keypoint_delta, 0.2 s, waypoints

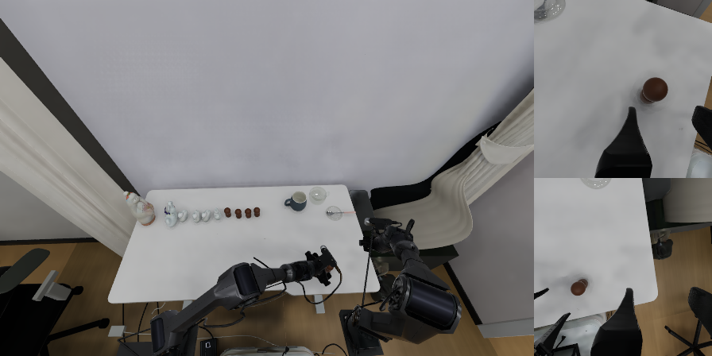R 427 825 324, 13 96 25, 99 -10 -13, 61. L 250 962 288, 56 78 29, 46 0 -89, 62. Camera 1057, 0 78 63, 100 -1 0

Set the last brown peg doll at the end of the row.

R500500500496501500505499499 L504502497504498496502498504
